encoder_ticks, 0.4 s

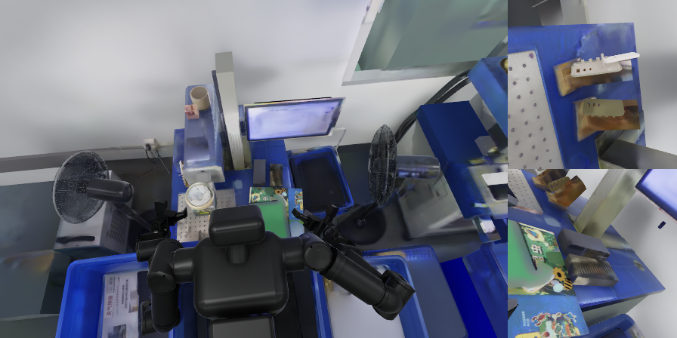R joints 60 -50 -7 -122 -80 -4 12, 266 -280 117, 79 47 -40, 8 -72 -69, 81. L joints 30 13 19 -128 6 39 -29, 361 319 104, 79 -24 -57, -28 -96 2, 107. Camera -145 -48 1384, 46 -3 -89, -10 -100 -2
2736,1474,1964,656,1137,1998,2189,81,2391,2200,2268,586,2112,2489,1719,107

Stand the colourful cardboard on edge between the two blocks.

2805,1468,1935,751,1058,2024,2409,82,2391,2200,2268,586,2112,2489,1719,107
